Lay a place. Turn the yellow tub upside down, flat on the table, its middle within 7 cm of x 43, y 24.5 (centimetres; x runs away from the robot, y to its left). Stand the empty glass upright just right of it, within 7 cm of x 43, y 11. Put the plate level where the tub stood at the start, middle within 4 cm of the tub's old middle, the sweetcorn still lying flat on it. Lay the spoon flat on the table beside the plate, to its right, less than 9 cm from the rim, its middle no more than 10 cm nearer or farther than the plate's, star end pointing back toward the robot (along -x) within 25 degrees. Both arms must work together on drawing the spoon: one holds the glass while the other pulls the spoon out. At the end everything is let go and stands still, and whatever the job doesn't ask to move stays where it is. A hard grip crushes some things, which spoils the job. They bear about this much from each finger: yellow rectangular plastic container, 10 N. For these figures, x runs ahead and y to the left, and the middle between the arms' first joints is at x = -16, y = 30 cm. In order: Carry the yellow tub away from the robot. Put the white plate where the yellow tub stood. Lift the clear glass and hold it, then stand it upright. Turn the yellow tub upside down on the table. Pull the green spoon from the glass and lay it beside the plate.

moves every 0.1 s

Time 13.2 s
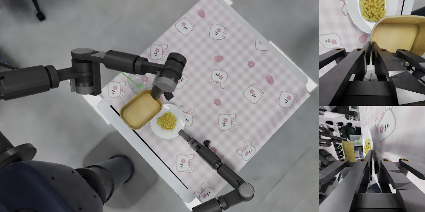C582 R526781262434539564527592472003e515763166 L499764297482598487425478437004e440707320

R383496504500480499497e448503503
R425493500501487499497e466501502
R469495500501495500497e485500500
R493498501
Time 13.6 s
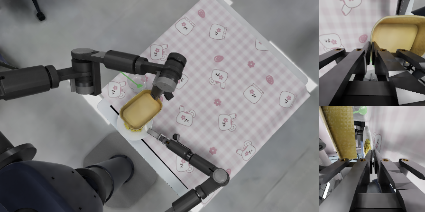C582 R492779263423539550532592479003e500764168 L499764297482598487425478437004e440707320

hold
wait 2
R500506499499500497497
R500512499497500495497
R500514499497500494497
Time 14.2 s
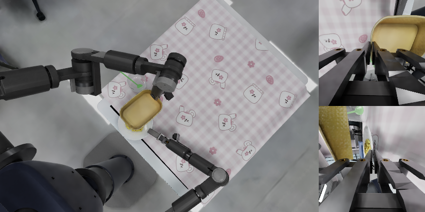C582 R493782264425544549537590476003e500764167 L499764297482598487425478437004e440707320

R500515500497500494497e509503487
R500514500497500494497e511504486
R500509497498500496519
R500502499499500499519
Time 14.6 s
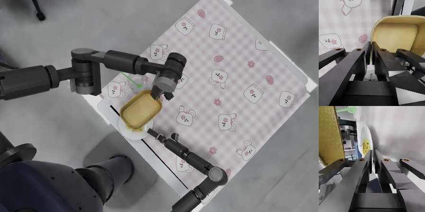C582 R492786264428549549542587473011e503765164 L499764297482598487425478437004e440707320

R500500500500500500517
hold
hold
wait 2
R505500496
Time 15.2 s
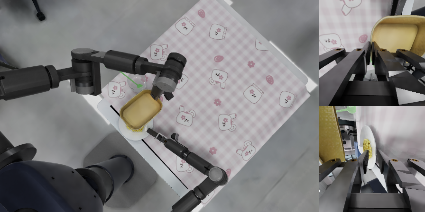C582 R493786263428550548542587473020e503765163 L499764297482598487425478437004e440707320

R510499493
R510500494
R510486498
R511472502e518496506
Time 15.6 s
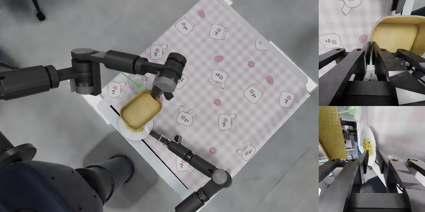C582 R496785261428550548541587473020e505765163 L499764297482598487425478437004e440707320

R523462507e530492514
R534459508
R544461512
R548465514
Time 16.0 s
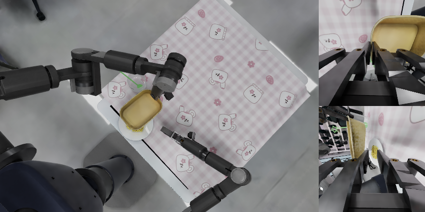C582 R508769264427549548541587473020e518760171 L499764297482598487425478437004e440707320

R549466514
R549466514
R543470512
R538473511
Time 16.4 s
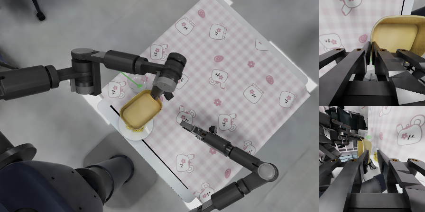C582 R528755269428550548541587473020e535749180 L499764297482598487425478437004e440707320

R522485506
R508494502
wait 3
L501501500500499500500e499501501
L503502500501496500500e499501501
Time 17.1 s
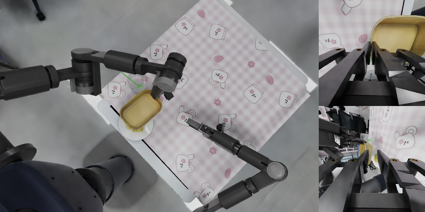C582 R532752271428550549542587473020e540746182 L500764297482597487426478436004e440707320

L504502500501493499500e499500501
L507503500501490499500e499500501
L509505500502487500500e500499500
L511506501502484500500e501498500
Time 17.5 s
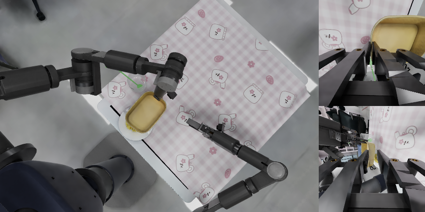C582 R532752271428550549542587473020e540746182 L503766297485598486439480424004e439707320

L513506501502481499500e500499501
L514506501502479499500e499499502
L515507501502478499500e500498501
L516508502502476499500e500498501
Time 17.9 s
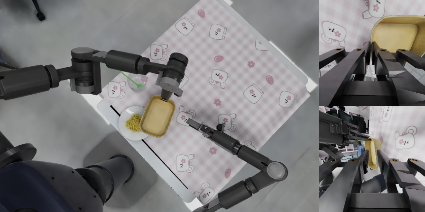C582 R532752271428550549542587473020e540746182 L510768297492598485467483407004e440706320

L517508503502475499500e500498501
L517508504501474499500e500498501
L518508504501473499500e500498501
L518508505501473499500e501497501
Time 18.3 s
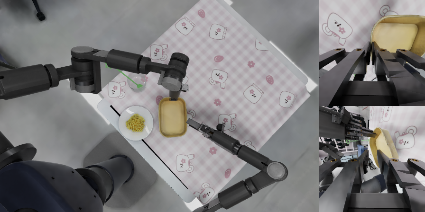C582 R532752271428550549542587473020e540746182 L516771298498599484501484401004e440705320

L518507505500473499500e501497501
L518507506499473499500e501497501
L517506506499474499500e501497501
L517506506499475499500e501497501
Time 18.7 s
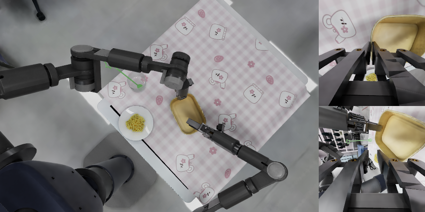C582 R532752271428550549542587473020e540746182 L525774300507599484545483412004e440704321

L516506507499476499500e501497500
L515505507499477499500e501498500
L514504507499479499500e501498500
L512504506498481499500e500498501
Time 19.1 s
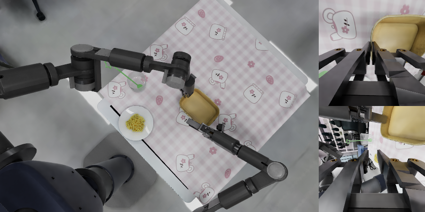C582 R532752271428550549542587473020e540746182 L532776302514598486572480433004e440704321

L511503506498484499500e500498501
L509503506499487499500e500499501
L508502504499489499500e500499501
L505501503499492499500e500499500
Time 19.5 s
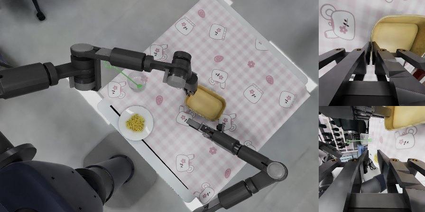C582 R532752271428550549542587473020e540746182 L535777304518598487583478448004e440703321

L503501502499495500500e500499500
Le501499499
hold
hold
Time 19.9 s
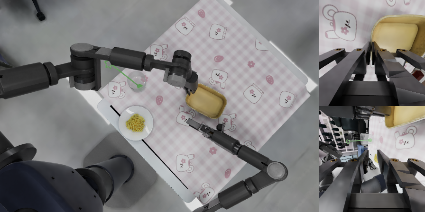C582 R532752271428550549542587473020e540746182 L536778305518598487584478451004e440703321

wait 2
L500505501
L500512501
L500515500
L500515500e499516492
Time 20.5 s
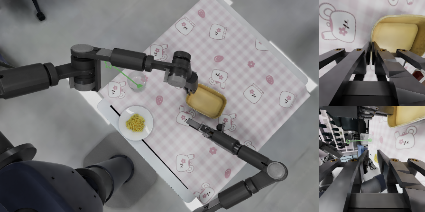C582 R532752271428550549542587473020e540746182 L536782306518598488584478451004e440705321

L500511500e499515492
L500505495499500500519
L499501498500500499519
L499500500500500500515
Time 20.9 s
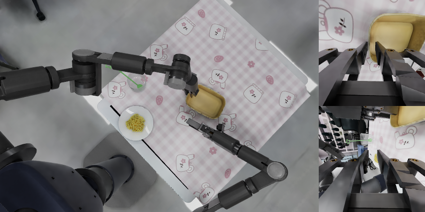C582 R532752271428550549542587473020e540746182 L537784305519597487584477451020e440708319

hold
hold
hold
hold
L500485500
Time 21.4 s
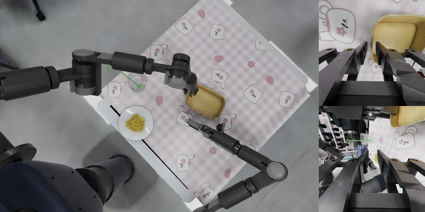C582 R532752271428550549542587473020e540746182 L536783306518598488584478451021e440707319

L499471501
L489460512494497502500
L478457523487493505500
L476463530485491506500
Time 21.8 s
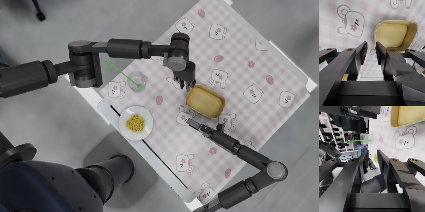C582 R532752271428550549542587473020e540746182 L530768310514596476588477459021e439701324

L476471529485491506500
L487485517492495504500
L498495508
hold
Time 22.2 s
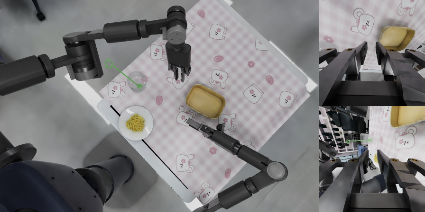C582 R532752271428550549542587473020e540746182 L524763317511594467592478467021e437696329

hold
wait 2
L492502500496497501500e493506506
L471506501488490506500e478517520
L445509505479483512500e460526533
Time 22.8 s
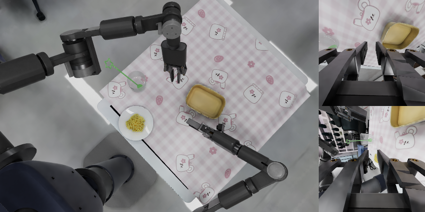C582 R532752271428550549542587473020e540746182 L517763315509590457596480478021e431699334

L429505509474480515500e445532540
L425499512475480515500e439531539
L434495513480484513500e443525531
L456497511488491508500e462514518
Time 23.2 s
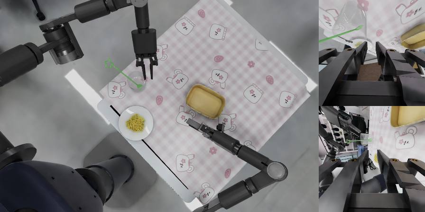C582 R532752271428550549542587473020e540746182 L489762318506573432600498507021e411710347

L481499506495496503500e483506508
L496501502
hold
hold
hold
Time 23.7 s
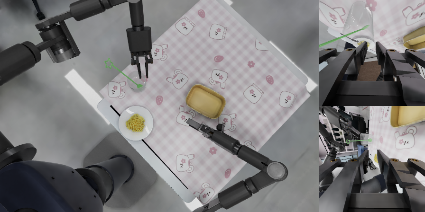C582 R532752271428550549542587473020e540746182 L486762319506571430600500509021e407711349

L500504499501500500512
L500507498501500500512
L500508498500500501509
L500508498
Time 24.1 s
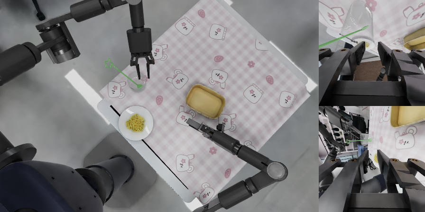C582 R532752271428550549542587473020e540746182 L487764318507571430600500509031e407712348

L501507498
L501506498
L500505498
L500505498
